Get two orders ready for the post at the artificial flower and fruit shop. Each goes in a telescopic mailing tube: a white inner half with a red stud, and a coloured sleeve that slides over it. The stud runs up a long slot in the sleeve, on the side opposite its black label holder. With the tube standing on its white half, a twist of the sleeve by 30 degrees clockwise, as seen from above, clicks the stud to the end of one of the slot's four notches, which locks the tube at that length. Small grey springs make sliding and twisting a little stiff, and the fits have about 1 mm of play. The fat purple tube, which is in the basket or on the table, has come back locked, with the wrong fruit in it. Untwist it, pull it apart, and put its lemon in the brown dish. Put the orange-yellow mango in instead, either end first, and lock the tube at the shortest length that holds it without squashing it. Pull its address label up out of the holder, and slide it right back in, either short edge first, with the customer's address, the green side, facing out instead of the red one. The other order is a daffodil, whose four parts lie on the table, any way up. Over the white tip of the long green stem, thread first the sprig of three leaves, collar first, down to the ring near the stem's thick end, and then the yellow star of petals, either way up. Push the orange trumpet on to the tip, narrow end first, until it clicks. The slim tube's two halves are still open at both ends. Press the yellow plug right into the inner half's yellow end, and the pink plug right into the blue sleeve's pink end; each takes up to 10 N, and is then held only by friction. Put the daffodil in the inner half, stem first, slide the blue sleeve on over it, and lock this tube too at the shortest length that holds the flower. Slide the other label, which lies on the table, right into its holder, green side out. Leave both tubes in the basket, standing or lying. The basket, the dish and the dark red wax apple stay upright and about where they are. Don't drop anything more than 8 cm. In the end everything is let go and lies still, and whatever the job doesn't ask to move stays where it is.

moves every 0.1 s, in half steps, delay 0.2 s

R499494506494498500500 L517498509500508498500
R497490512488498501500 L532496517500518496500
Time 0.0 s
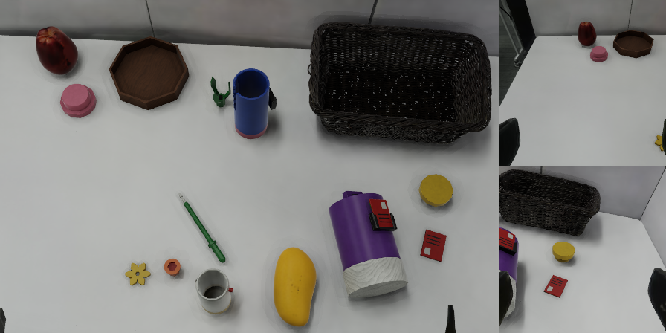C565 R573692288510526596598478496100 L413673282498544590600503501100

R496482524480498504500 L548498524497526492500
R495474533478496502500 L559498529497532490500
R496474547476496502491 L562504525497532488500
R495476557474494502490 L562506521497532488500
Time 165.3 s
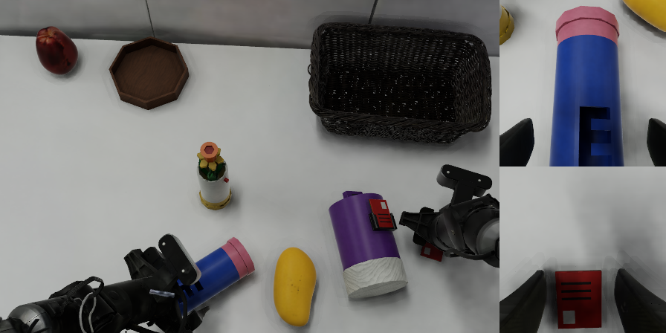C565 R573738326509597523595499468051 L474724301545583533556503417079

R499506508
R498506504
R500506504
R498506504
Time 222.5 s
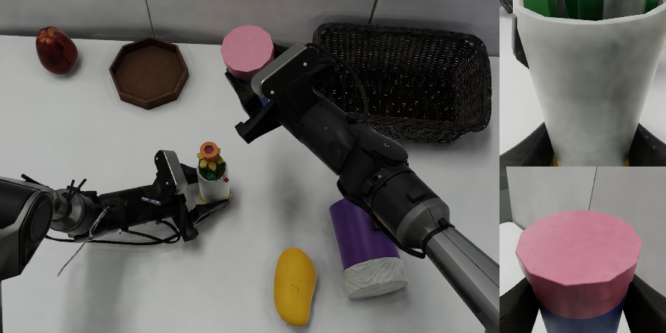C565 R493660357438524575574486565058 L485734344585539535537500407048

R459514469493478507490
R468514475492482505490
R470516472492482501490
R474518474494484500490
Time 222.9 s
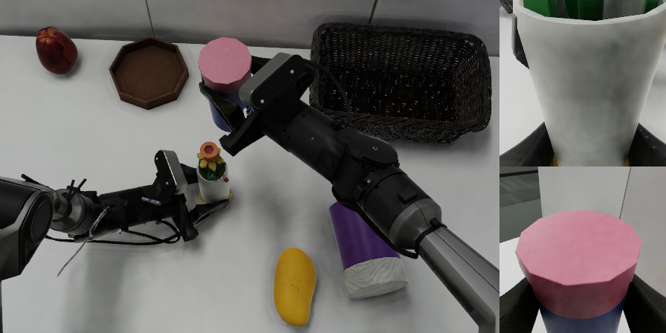C565 R487661352429523567568494573058 L485734344585539535537500407048

R476516478494486500490
R480516482496488500490
R485516485496490498490
R489518487496492498490
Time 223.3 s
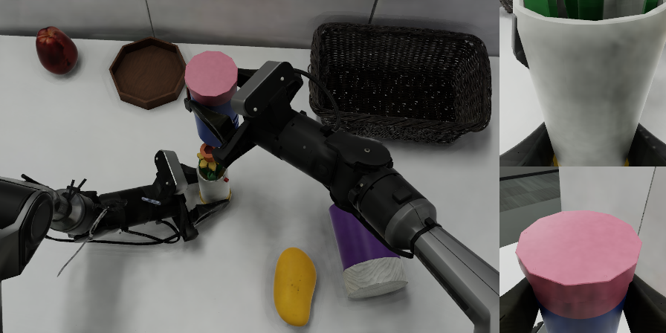C565 R483663349424524561562498578058 L485734344585539535537500407048

R489518487498492498490
R489520487498492498490
R489518489498492498490
R493512493498494498490
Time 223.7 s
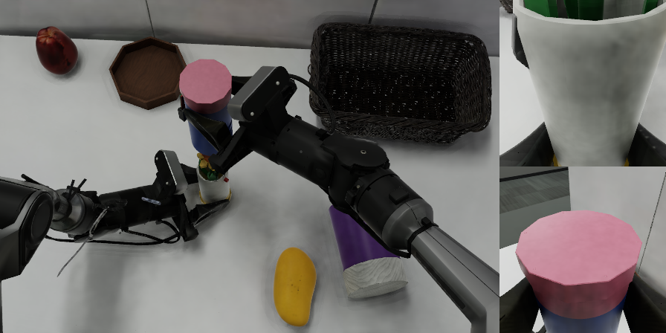C565 R481665347422525558560501580058 L485734344585539535537500407048

R496508496
R498506496
R500504498
R500504498
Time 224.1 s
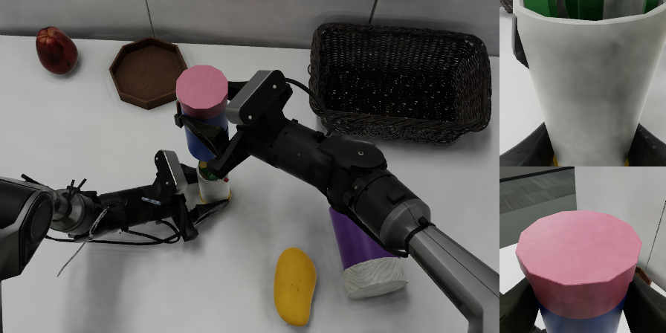C565 R480666346421525556558502581058 L485734344585539535537500407048

R500504498
hold
hold
hold
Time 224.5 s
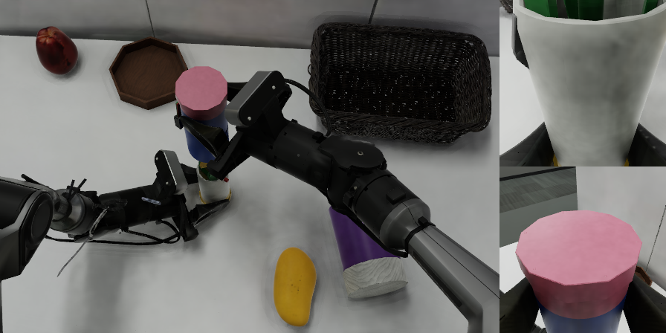C565 R480666346421525555558501582058 L485734344585539535537500407048

hold
hold
R500512500
R500522500
R500530500502500500490
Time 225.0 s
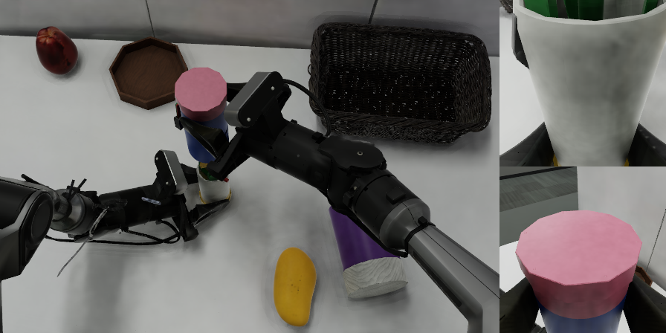C565 R480666346421526555557501582058 L485734344585539535537500407048

R500534500
R500530500
R500524500
R500520500
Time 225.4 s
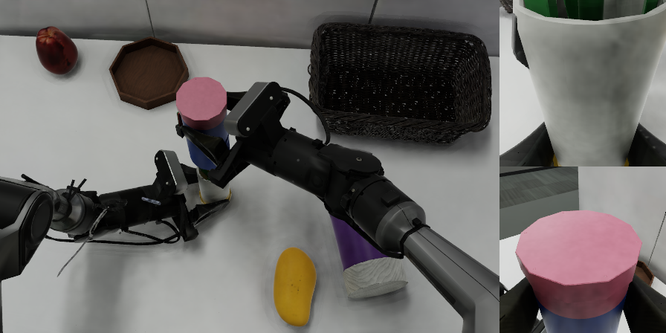C565 R480672345421526555557500582058 L485734344585539535537500407048

R498516500
R498514500
R500514500
R500516500
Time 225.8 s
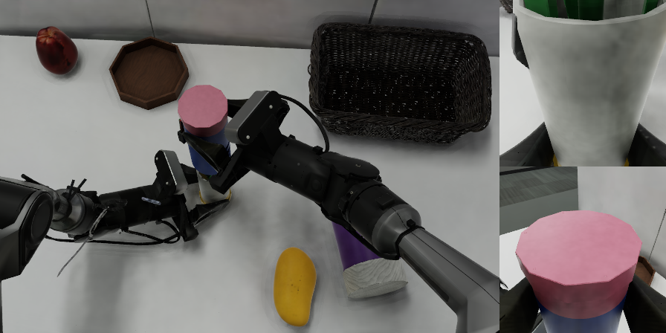C565 R480676345421527555557500582058 L485734344585539535537500407048

R500518500
R500518500
R500516500
R498514500
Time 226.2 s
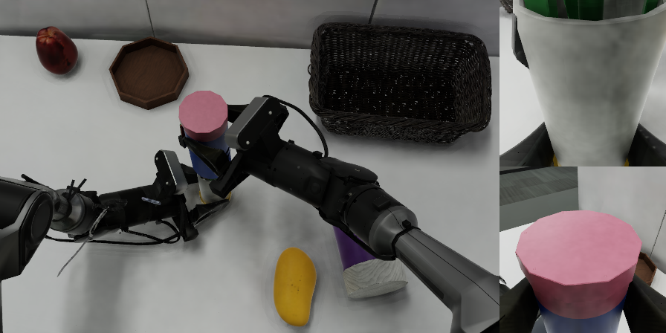C565 R480680345421527555557500582058 L485734344585539535537500407048

R498514500
R500514500
R500514500
R500508500
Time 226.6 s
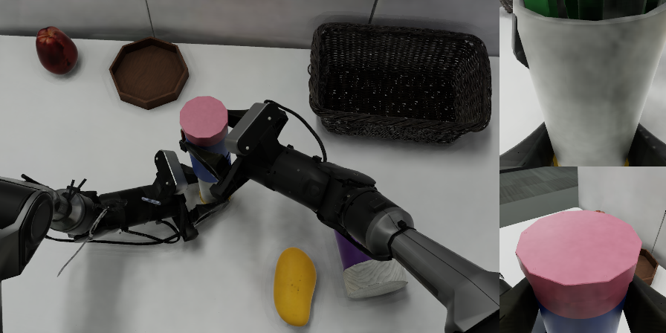C565 R480683345421527555557500582058 L485734344585539535537500407048

hold
R500496500
R500494500
R498494500
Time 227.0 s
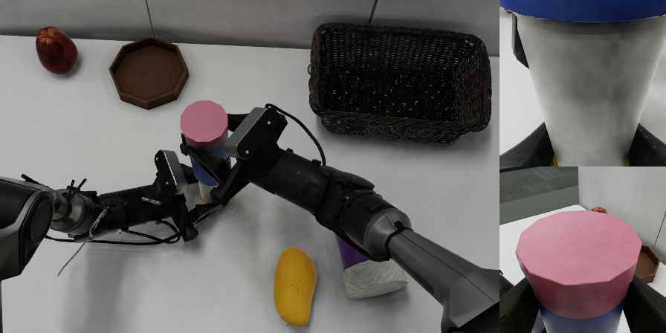C565 R480684345421527555557500582058 L485734344585539535537500407048

R498496500
hold
hold
hold
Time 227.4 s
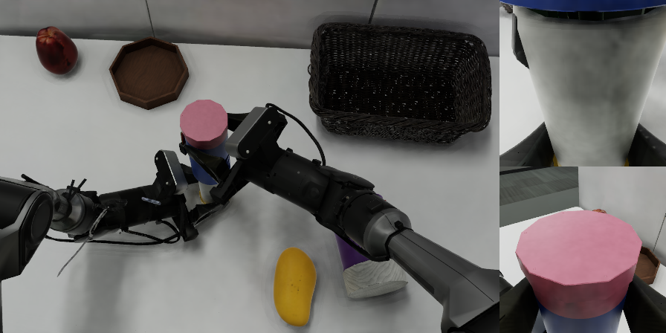C565 R480684345421526555557500582058 L485734344585539535537500407048

hold
R496502500498498498490
R494502502496498494490
R493502507495500492490
R493498511495500490490
R493498513495502490490
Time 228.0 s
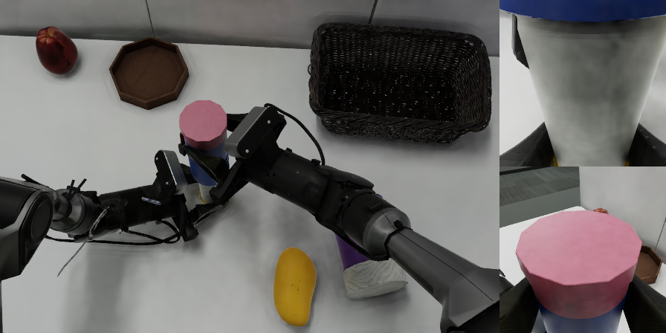C565 R479684345420528554556501583058 L485734344585539535537500407048

R493500509495500490490
R493502507497500490490
R493500509495502490490
R493500511497502490490
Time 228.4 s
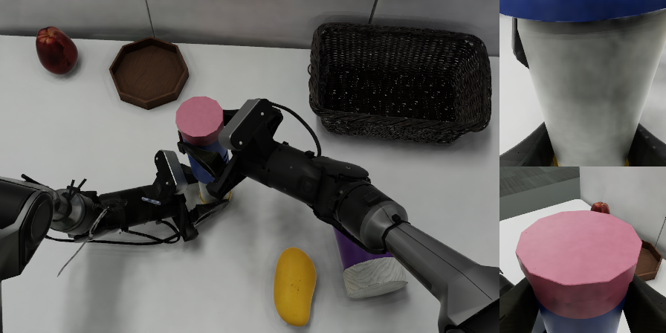C565 R479684346421532553556501583058 L485734344585539535537500407048

R495498510497504490490
R497502508499504492490
R499506508
R501508508
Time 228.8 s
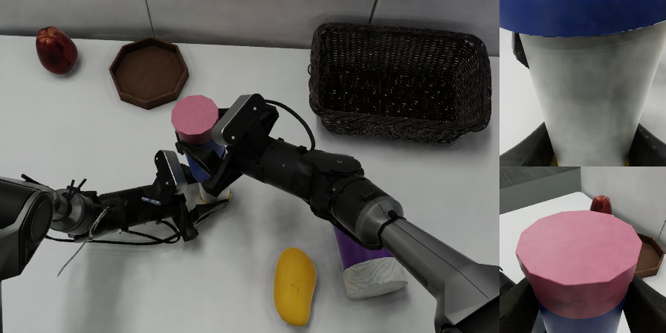C565 R478685347423536552556501583058 L485734344585539535537500407048

R502506506502502498490
R504504506
R506504501502502500490
R508504499
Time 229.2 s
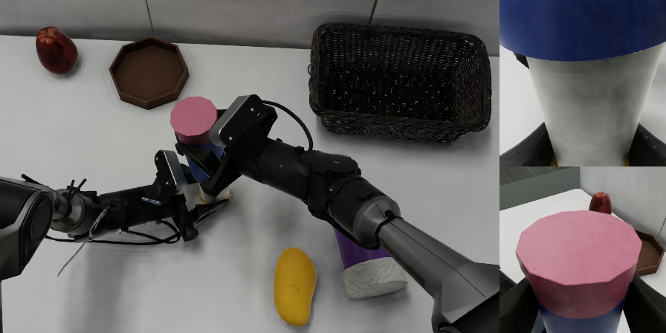C565 R477686347423537552556501583058 L485734344585539535537500407048

R508504499502502502490
R508502499
R508500497
R508500497502502504490
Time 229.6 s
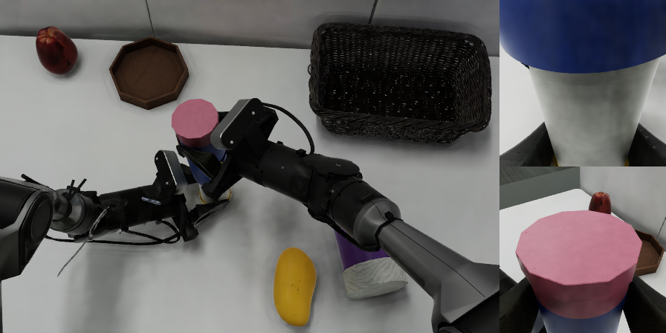C565 R478687347423536553556500583058 L485734344585539535537500407048

R506500498
R506500498502500504490
R506500498
R508500497502500504490
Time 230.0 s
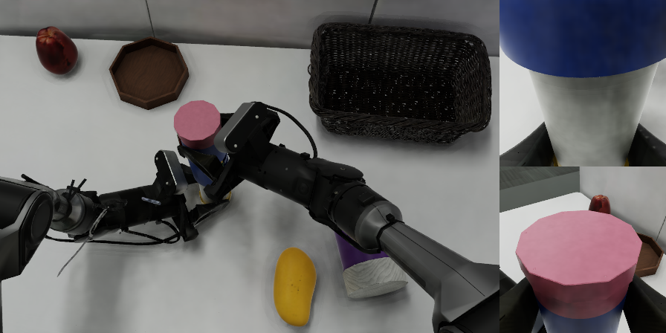C565 R478687346422533553556500583058 L485734344585539535537500407048

R506500498502502504490
R506500496504502506490
R506500496504502506490
R506500496504500506490
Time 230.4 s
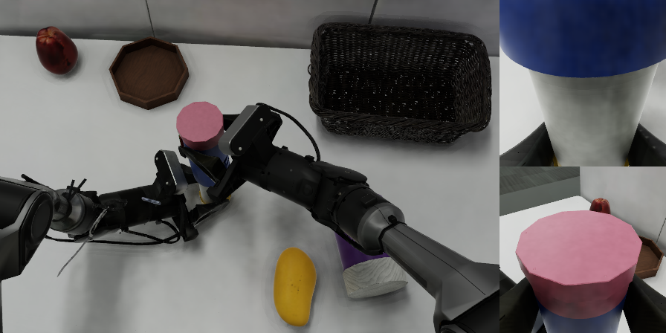C565 R479687346421530554557500582058 L485734344585539535537500407048

R506500498
R506502498502500504490
R504504498502500504490
R504510498
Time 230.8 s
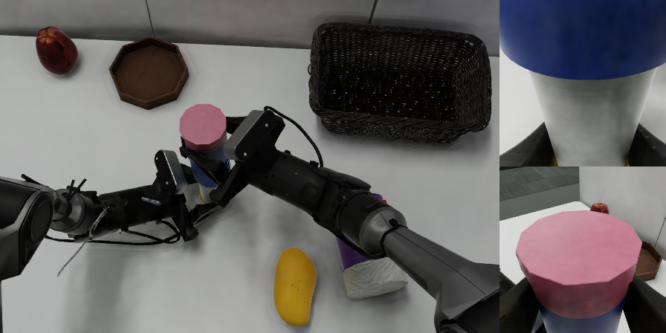C565 R480687345421527554556500583058 L485734344585539535538500407048

R502516500
R502518500
R500516500
R500516500
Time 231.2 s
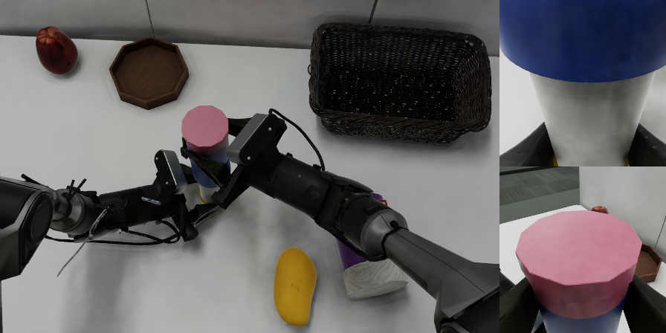C565 R480688345420525555556500583058 L485734344585539535538500407048

R500516500
R500516500
R500516500
R500514500
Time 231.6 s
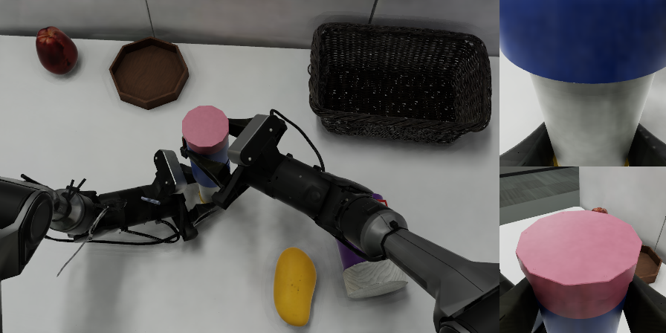C565 R480688345420524555557500582058 L484734345585539535538500407048

R502512500
R502508500
hold
hold
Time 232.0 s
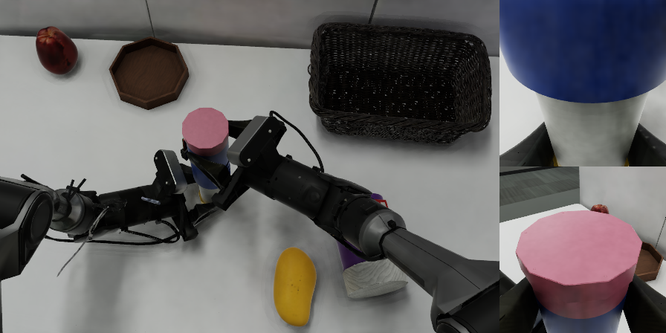C565 R480690345420525555556500583058 L485734345585539535538500407048

hold
R500512500
R500522500500498500490
R500524500
R500522500
R500518500
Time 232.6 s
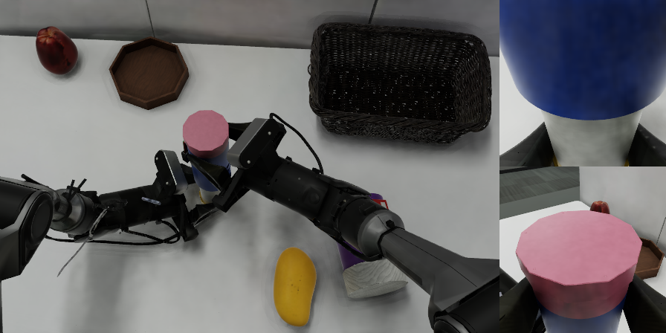C565 R480693345420526554556500583058 L485734344585539535537500407048

R498516500502498502490
R498512500
R498512500
R500512500
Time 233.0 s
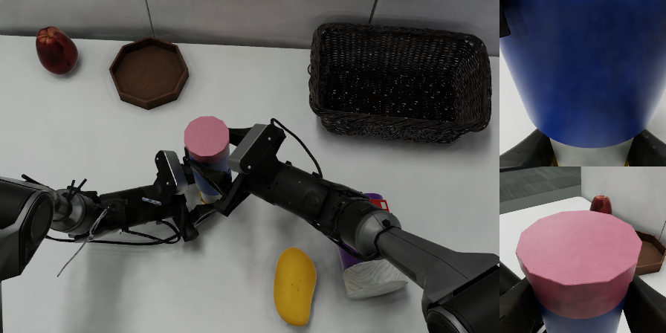C565 R480696345420526554555500583058 L485734344585539534537500407048

R500510500
R498504500
hold
R500498502500502502490
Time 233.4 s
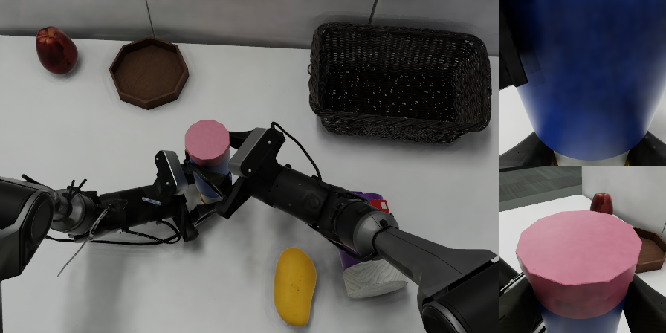C565 R480698345419526553555500583058 L485734344585539534537501407048

R500498502500506502490
R500498502500510502490
R500496502502514502490
R500496504502514500490
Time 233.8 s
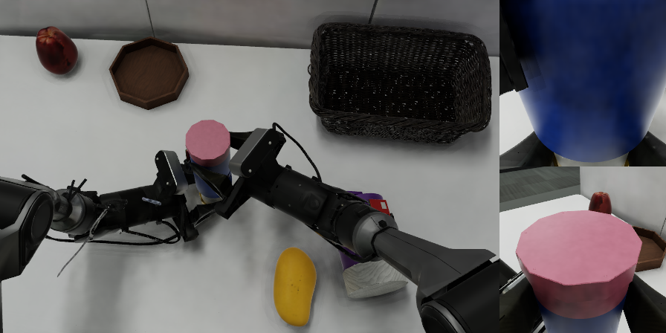C565 R480698345421525555557501582058 L485734344585539534537501407048

R500494504502514500490
R502492504500514500490
R502492502500512500490
R502494502500508500490
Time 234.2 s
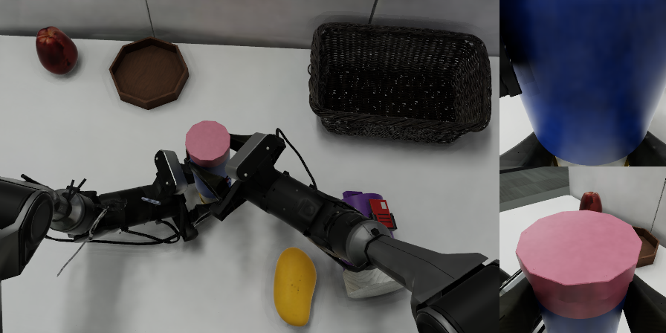C565 R480699345425525561563500578058 L485734344585539535537501407048

R502494504500506500490
R504494506
R504494506
R504494506498504502490
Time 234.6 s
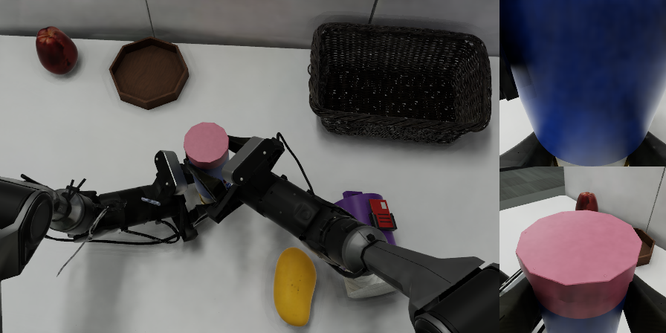C565 R480699345426525562564498577058 L485734344585539534537502407048

R502494504
R502494504
R502494504
R502494504
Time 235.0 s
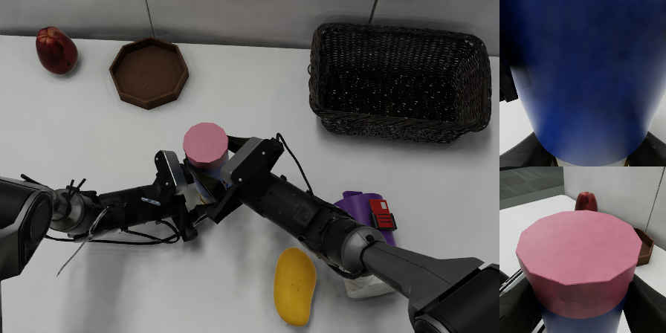C565 R480699345426525563565498576058 L485734344585539534537501407048

R502494502
R500496502
R500496502
R500496502
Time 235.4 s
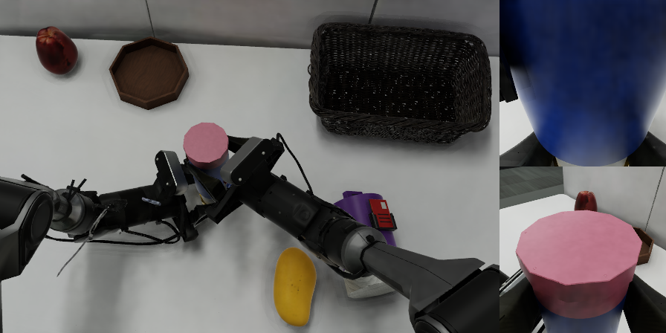C565 R480699345427526563565498576058 L485734344586539534537501407048

R500496502
R500496502
R500496502
R500496502
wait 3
R500496502498496502490
R500496500498490502490
R500496500500486500490
R496496498504480498490
R494494497508476495490
R491494493510474495490
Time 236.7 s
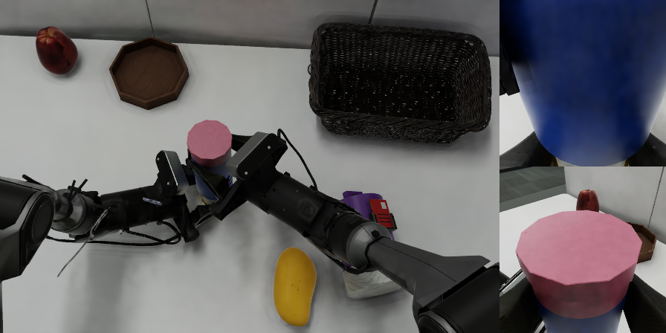C565 R481699346425527560563504578058 L485734344586539534537499407048

R489494491512482495490
R489496489512492495490
R489496489512500495490
R491496491512504495490
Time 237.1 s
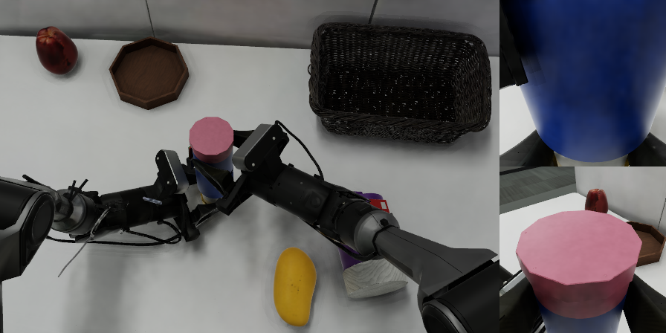C565 R481698346421527555559506581058 L485734344585539534538498408048

R493496493511506493490
R495498490511508493490
R495498490509508493490
R495498490509506491490
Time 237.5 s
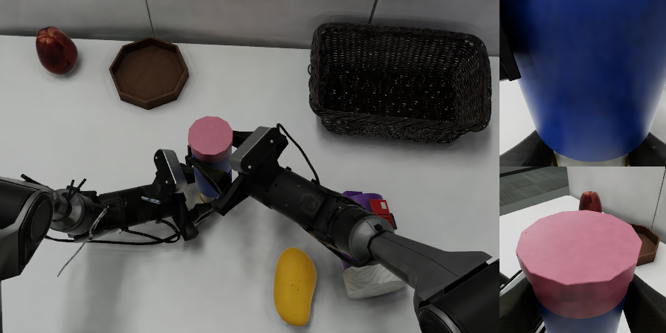C565 R481698347425526561564505577058 L485734345585539535538500408048

R495498490509502491490
R493498491509498491490
R493498489509494491490
R493498489509492491490
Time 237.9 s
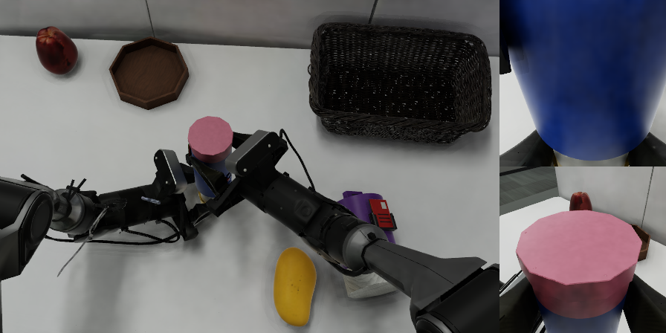C565 R481698347428526565568505573058 L485734345585539535538500408048

R493498489509492491490
R493498489509494493490
R493498491507494493490
R496500494506496496490
R498500496504496498490
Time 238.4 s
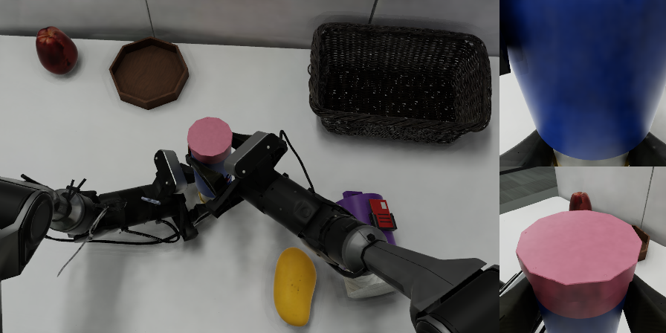C565 R481698346428526565567503574058 L485734345585539535537501407048

hold
hold
hold
hold
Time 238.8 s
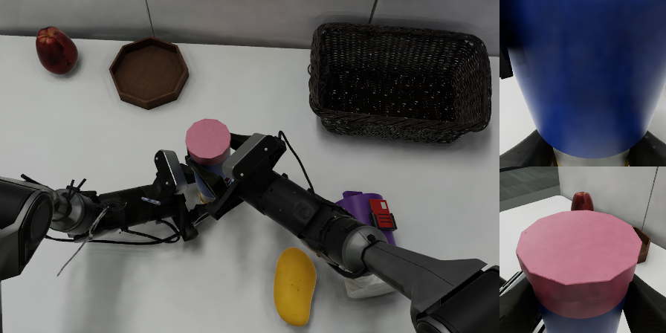C565 R481698346428526564566500575058 L485734344585539535537501407048

R498500500500504500490
R500500500500508500490
R502500502500512500490
R502500504498516502490
R502500504498516502490
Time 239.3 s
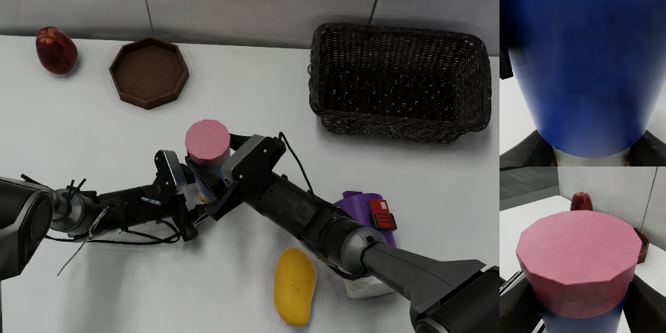C565 R481698345429525566568499573058 L485734344585539535537501407048

R500500502498516500490
R500500502498516500490
R500500502498518500490
R500500502498518500490
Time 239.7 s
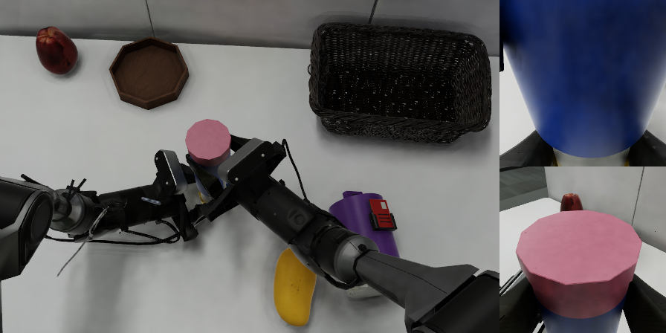C565 R481698346435525571574500568058 L485734344585539535537501407048

R500500502498518500490
R500500502498518500490
R500500502500518500490
R500500502500520500490
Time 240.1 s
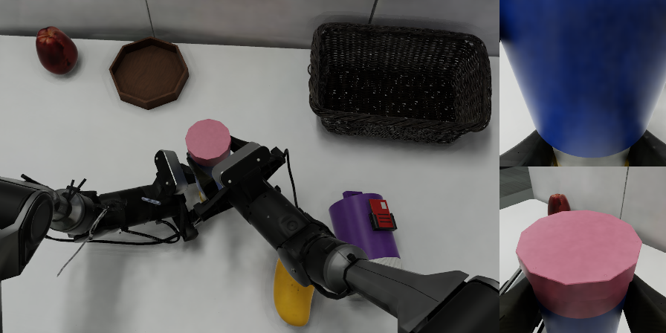C565 R481698346442525577580500560058 L485734344585539535537501407048

R500500502498520500490
R500500504498520502490
R498502504498520502490 L496500502
R498502504500520502490 L496500504
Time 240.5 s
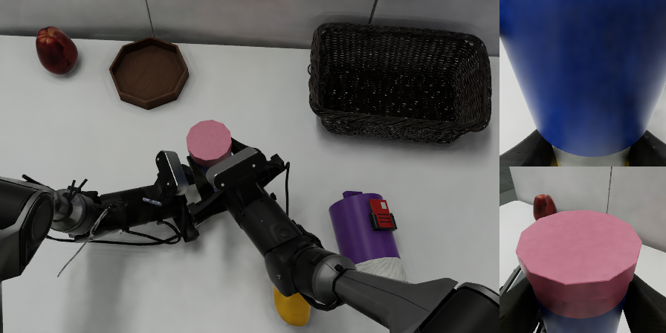C565 R482697346450526583586500551058 L485734344586539534537501407048

R498502504500520500490 L498500502
R496502504500522500490 L498500502
R496502504498522500490
R498502504498524502490
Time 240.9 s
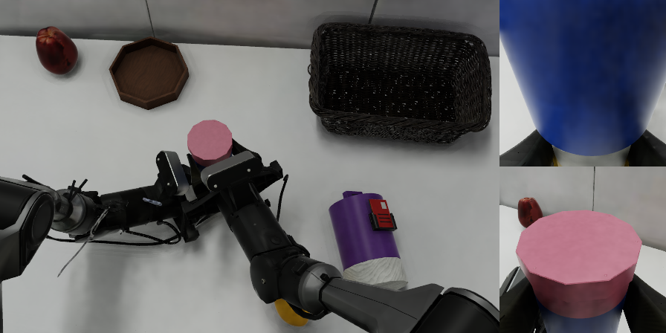C565 R482697346460525588591500542058 L485734344586539534537501407048

R498502504498524502490
R498502504500522500490
R500500506500522504490
R503502508499518508490 L498502502498498498523
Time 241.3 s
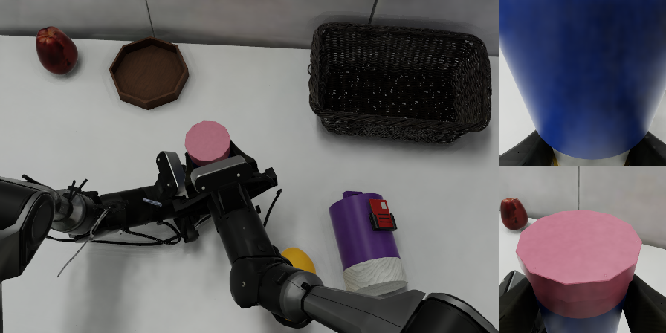C565 R481697345469526591594496533058 L485734344586539533536501407048

R505502510497514510490 L498502502498498498523
R505502510497508508490 L500502502500500500515
R497502506
R494502504
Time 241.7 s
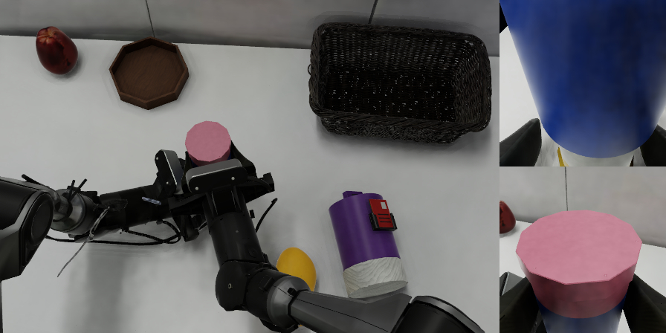C565 R482697345476526594597498525058 L485734344586538535538500407069

R494502502
R496502502
L487496493
L475490488
